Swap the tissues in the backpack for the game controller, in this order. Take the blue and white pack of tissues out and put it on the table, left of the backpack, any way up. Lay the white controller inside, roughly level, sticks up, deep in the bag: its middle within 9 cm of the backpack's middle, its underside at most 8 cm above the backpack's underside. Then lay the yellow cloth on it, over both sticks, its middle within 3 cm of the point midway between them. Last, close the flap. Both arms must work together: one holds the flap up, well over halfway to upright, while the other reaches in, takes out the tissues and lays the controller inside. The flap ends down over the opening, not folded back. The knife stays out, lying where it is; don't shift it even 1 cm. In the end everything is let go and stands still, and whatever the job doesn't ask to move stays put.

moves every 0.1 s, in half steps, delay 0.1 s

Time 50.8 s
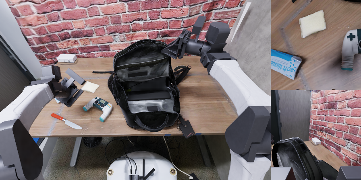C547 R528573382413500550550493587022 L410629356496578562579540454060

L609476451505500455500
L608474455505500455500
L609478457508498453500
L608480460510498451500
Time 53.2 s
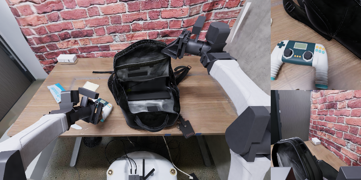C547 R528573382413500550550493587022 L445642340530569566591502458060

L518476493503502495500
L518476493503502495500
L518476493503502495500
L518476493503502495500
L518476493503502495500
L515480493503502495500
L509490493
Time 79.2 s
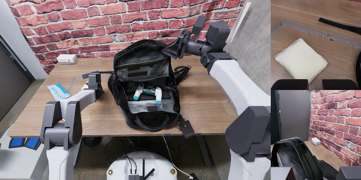C547 R528573382413500550550493586022 L429655395466554577591500540000

L444508494
L449506494
L455508495495504504500
L455508498498504504500
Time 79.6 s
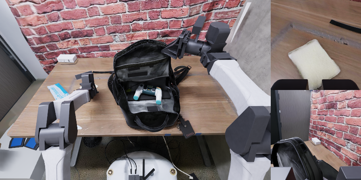C547 R528573382413500550550493586022 L420655394465554576591500542000

L453506502499504506500
L447508504502502506500
L443506509505502506500
L444506514508502507500
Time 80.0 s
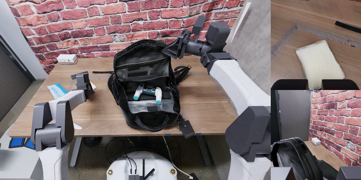C547 R528573382413500550550493586022 L414654394466554577591500541000

L459508512506504508500
L500500500500500500500
L500500500
L504500499
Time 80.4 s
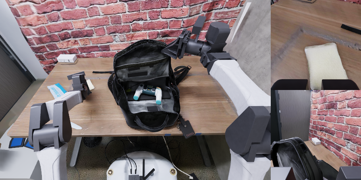C547 R528573382413500550550493586022 L411655395465552578591499541000

hold
L505488496
L505476493
L503452500507490499500
L497428505517480499500
L492422516524470498540
L493414526531464501540
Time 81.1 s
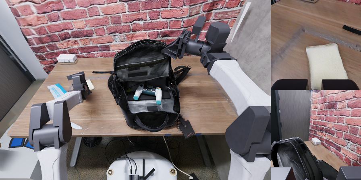C547 R528573382413500550550493586022 L410654395461552576588497547007

L493408536538460503540
L492408545544458504540
L489422544545458502527
L487444538542458502517
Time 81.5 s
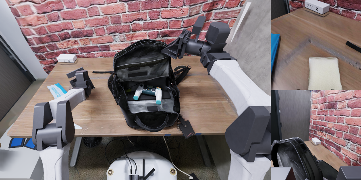C547 R528573382413500550550493586022 L411644400448540576579490560074

L484474525534462501500
L485490517527468502500
L490498510521476501500
L492494509521480501500
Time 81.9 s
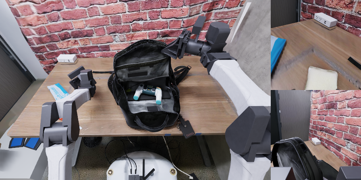C547 R528573382413500550550493586022 L409646402437532571570484569074

L495488509520484502500
L498488507518488503500
L499494506515490503500
L502502503514490502500
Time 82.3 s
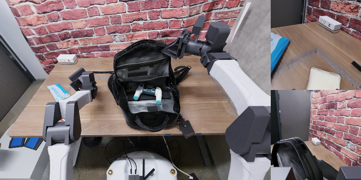C547 R528573382413500550550493586022 L409645403434528570567480572074

L503512500511490501500
L503514498507492502500
L503512498504494502500
L502504499504496502500
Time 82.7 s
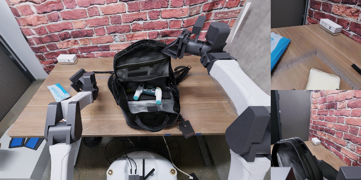C547 R528573382413500550550493586022 L409647403432526569565478573074

L502498499506496501500
L502498499506496501500
hold
hold
